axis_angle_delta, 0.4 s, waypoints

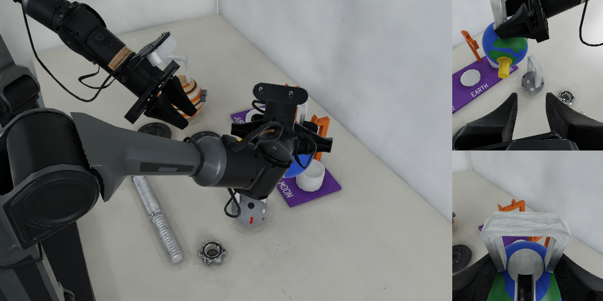R 449 -147 219, 64 64 -44, 72 -70 3, 62. L 288 -53 237, 54 -57 -62, -72 -69 1, 33. Camera 126 -558 669, 31 64 -71, 89 -45 -1

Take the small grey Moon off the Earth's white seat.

right position: -2.5 6.3 -1.5; rotation: 0.08 0.07 0.99 11.7; gripper: 2.1
left position: -2.3 2.8 1.4; rotation: -0.49 -0.55 -0.68 5.9; gripper: 3.4
